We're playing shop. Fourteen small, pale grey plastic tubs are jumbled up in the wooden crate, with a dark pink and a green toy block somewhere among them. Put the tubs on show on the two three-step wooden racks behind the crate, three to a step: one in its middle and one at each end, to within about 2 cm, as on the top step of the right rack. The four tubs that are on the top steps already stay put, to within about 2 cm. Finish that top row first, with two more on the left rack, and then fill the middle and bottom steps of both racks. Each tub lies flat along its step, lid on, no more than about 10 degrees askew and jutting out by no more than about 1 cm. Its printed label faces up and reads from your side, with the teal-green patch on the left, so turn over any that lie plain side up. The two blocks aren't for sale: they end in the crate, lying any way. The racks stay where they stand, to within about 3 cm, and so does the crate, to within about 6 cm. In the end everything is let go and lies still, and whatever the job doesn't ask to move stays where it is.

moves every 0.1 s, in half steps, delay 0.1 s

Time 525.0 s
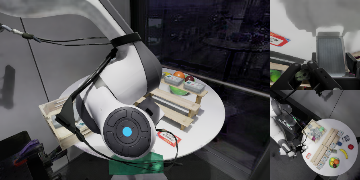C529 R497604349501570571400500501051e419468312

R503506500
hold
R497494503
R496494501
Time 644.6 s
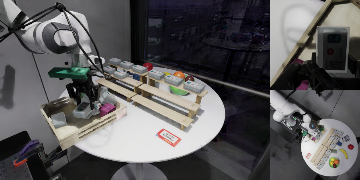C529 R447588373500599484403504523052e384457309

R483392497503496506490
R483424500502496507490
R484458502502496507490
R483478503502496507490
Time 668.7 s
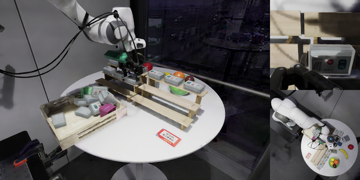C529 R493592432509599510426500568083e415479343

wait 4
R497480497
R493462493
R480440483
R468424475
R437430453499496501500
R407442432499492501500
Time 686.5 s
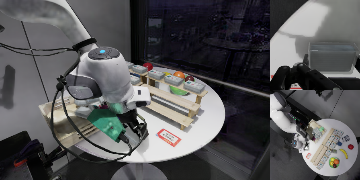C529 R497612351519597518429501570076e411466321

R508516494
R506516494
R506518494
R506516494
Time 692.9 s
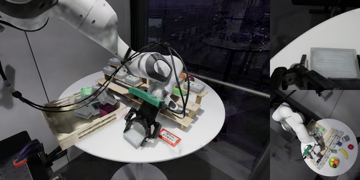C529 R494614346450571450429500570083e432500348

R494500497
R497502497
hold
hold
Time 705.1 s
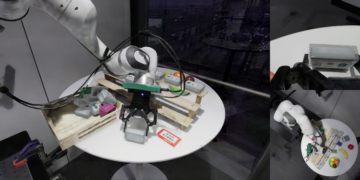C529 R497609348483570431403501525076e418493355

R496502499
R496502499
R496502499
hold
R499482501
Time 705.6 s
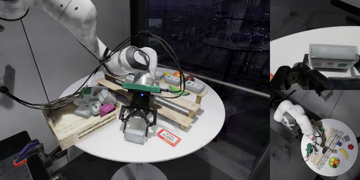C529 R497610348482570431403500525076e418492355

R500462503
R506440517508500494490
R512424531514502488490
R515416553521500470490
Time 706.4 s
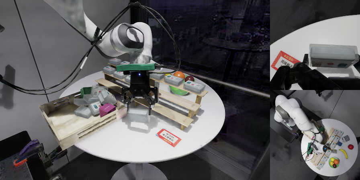C529 R502592362505583445407524528076e408478347

R503470592540498421490
R506476589551502433490
R512476586563502444490
R516474579571504463490
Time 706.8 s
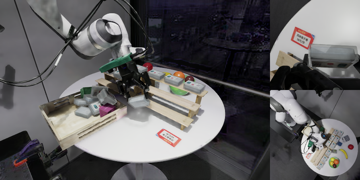C529 R502589376534586462419548535076e399470341

R518470573577502475490
R520468566578502486490
R520468563576502493490
R518470559571502499490
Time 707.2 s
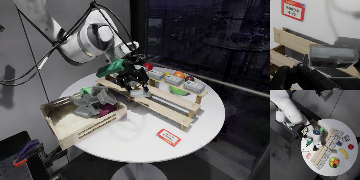C529 R504586390546589500426538555076e398466333

R518472559565500499490
R521474553552498498490
R521476545544498498490
R520480536534500497490
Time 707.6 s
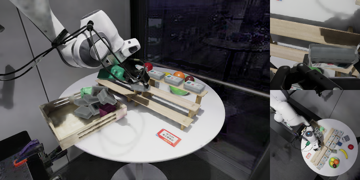C529 R504584398545586525425521563076e402465329

R522482532531500497490
R522486529527502495490
R523492528525502497490
R530504535525504497490
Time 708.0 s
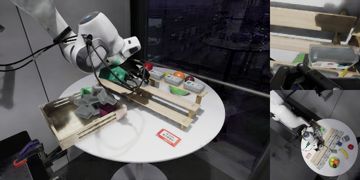C529 R505579404546579540425511565076e408466324

R536516543527504495490
R543534547524504495490
R550550549520504497490
R555558547513504498490
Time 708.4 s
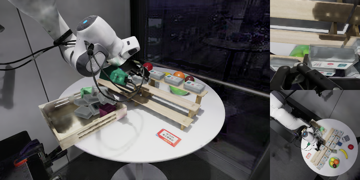C529 R506580409549574547425507566076e413468323

R560556547508504500490
R559552543506504500490
R554546539504504499490
R550542532
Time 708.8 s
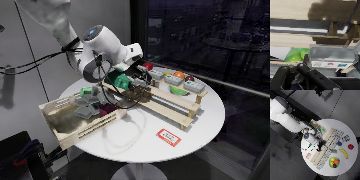C529 R509585413548573549425505566076e419472326

R546538525
R541532518
R538528512
R537524508
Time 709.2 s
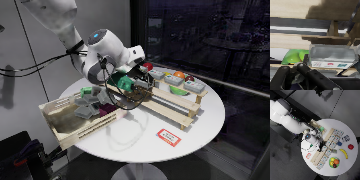C529 R511587415548573549425504566076e422474328

R534522508
R533522506
R533522506
R528522508
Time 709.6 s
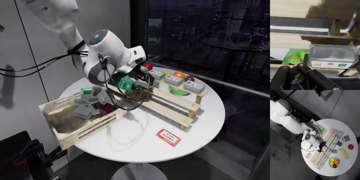C529 R512587416549572549426504567076e422475328

R520520508
R511514505
R503506503
hold
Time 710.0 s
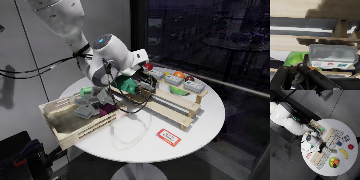C529 R515591417550572549427504568076e425478330

R496492496
R496490496
R494492494
R494492494
R494492494
R494492494
R494494494
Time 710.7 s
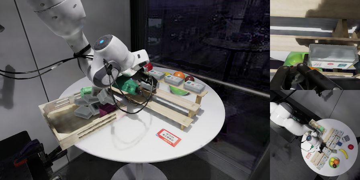C529 R516590417550571549427505568076e426479330

R493496493
R491500495
R491502495
R491504495
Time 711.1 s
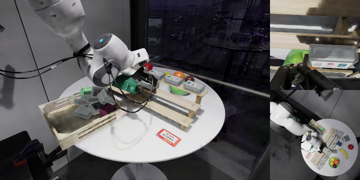C529 R516590417550571549427505568076e425478330

R496504496
R497502497
hold
hold
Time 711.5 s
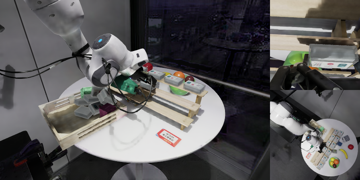C529 R515590416550572549427505568076e425478330

hold
R501500501501500501514
R501500501501500501508
R501500501501500501508
R501500501501500501505
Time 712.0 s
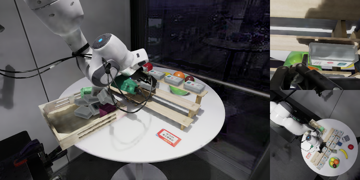C529 R515590416550572549427505568081e425478330

hold
hold
hold
hold
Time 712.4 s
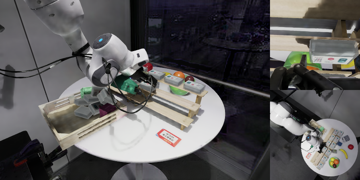C529 R515590416549572549427504568083e425478329

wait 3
R493488496
R487474490
R478456485497500503500
R470440479493500507500
R447436477483504520500
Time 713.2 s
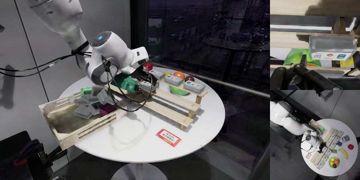C529 R514587416549572549427504568083e423476328

R427436477474508530500
R408442481463512542500
R395446488457516547500
R392448499456518549500
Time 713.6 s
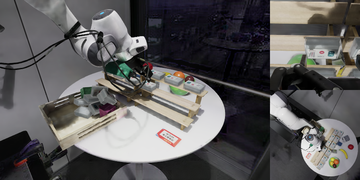C529 R505581412536586535428501569083e410468327

R402456503453518549500
R412466504453520546500
R415472507456522543500
R406472515461524535500
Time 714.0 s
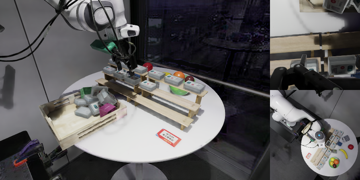C529 R483572409508599507436500577083e400463325

R391472520467526526500
R387476525476522516500
R386478526485520507500
R401482522493514502500
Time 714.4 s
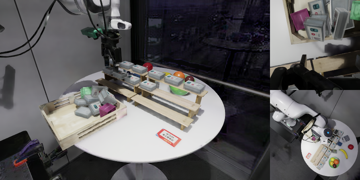C529 R468568410495600492445504584083e398463327

R415482513496510499500
R441498504
R463516498
R482520499
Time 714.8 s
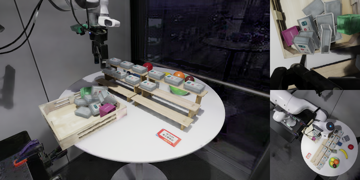C529 R456566411493599489450506587083e394462325

R493518504
R499510513504498496500
R502506516506498494500
R500504514506498494500
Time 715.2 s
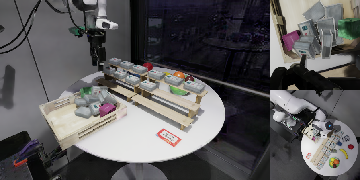C529 R454568410493599488451507587083e394461325

R500502508
hold
hold
R503496497
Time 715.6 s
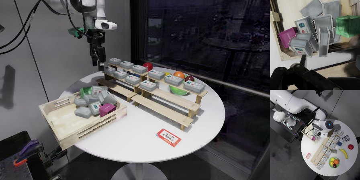C529 R454569412495599490450506586083e393461325

R503498497
hold
hold
hold
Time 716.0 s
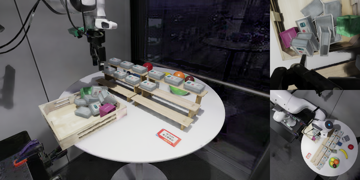C529 R455568411495599490450506587083e393461324

hold
R514504491500500506500
R528510480503500511500
R553518459509502525500
R570526445515502539500
R581532439519502552500
R587534442522502558500
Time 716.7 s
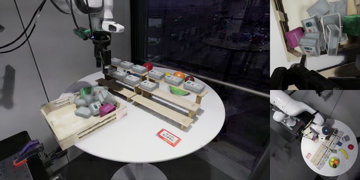C529 R463570402484599495452496587083e397462324

R576534462519502552500
R566532483516500544500
R537536508512498531500
R512540525509496522500
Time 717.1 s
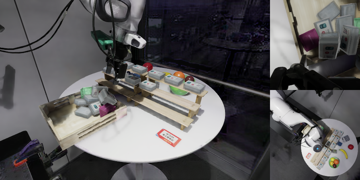C529 R473574392465594502456481588083e405465325

R499528533507496515500
R495516531507496513500
R499504530507498510500
R501498528507498510500
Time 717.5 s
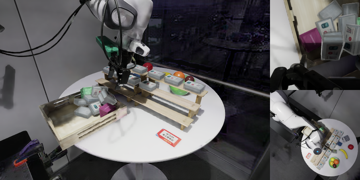C529 R473578392462593502456480588083e408467327

R501498528507498510500
R501500528507498510500
R502502524506498508500
R505504515503498506500
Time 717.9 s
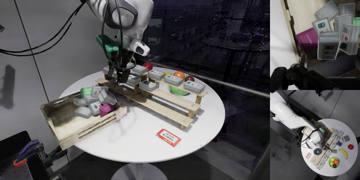C529 R472577394461592504456477587083e408467328

R506506508
R504502501
R503498497
R500496494
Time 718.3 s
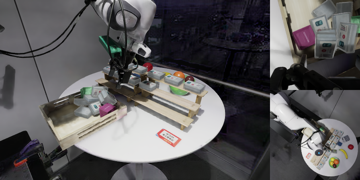C529 R473579396458591504456476586083e410469330

R499494496
R497496497
R494496497
R494496497
R494496497
R496496496
R496496496
R490516502500500500486
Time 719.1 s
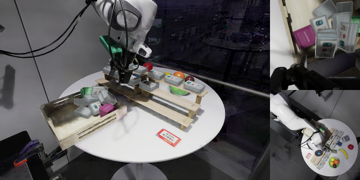C529 R473578396458591504456476586083e411469330

R485538505500500500486
R476560508500500500487
R473580510
R478578509
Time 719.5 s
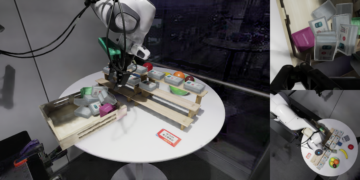C529 R470582397457590504456475586069e411469330

R485570507
R490560507
R495552509
R495550509
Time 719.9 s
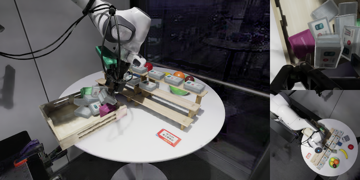C529 R467589397457590504456475587069e411470331

R493550510
R492550509
R492548509
R497540509
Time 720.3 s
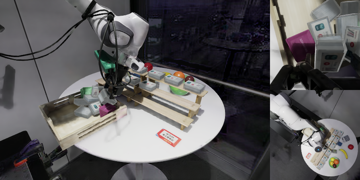C529 R465593397457590504456475587069e411470332

R502532507
R504526507
R506524508
R506522508
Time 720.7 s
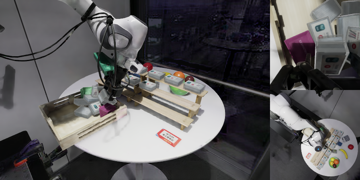C529 R465594397457590504456475587069e411471332

R507524507
R504522504
R503516503
R503508500
